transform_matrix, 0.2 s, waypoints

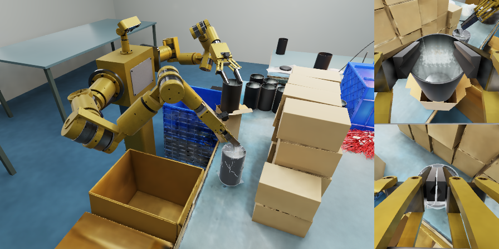R 635 -379 198, 53 37 -76, 57 -82 0, 2. L 565 -89 311, 55 -67 -50, -77 -64 2, 52. Camera 695 -1071 736, -28 78 -56, 94 34 0
right matrix: 0.630 0.569 0.528 0.635 0.432 -0.822 0.370 -0.379 0.645 -0.005 -0.764 0.198; gripper: 0.002
left matrix: 0.328 -0.770 0.547 0.565 -0.374 -0.638 -0.673 -0.089 0.868 0.016 -0.497 0.311; gripper: 0.052

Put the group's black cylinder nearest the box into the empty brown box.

right matrix: 0.630 0.569 0.528 0.635 0.433 -0.822 0.370 -0.379 0.645 -0.004 -0.764 0.198; gripper: 0.004
left matrix: 0.322 -0.771 0.550 0.564 -0.379 -0.637 -0.671 -0.091 0.868 0.008 -0.497 0.310; gripper: 0.091
